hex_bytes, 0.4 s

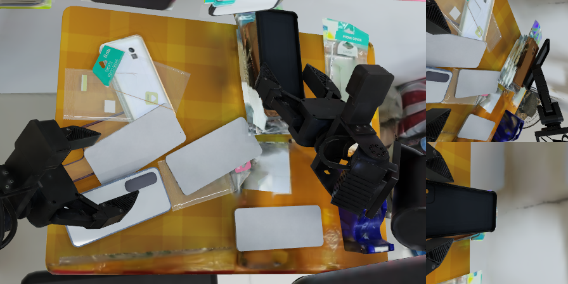R 339 797 304, -18 59 78, 98 16 10, 77. L 84 805 135, 77 54 34, 52 -24 -82, 99. Camera 903, 26 94 21, 96 -27 0

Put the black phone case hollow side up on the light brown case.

6F28AD9157217B56785AB69F88D7A2886759A1109E
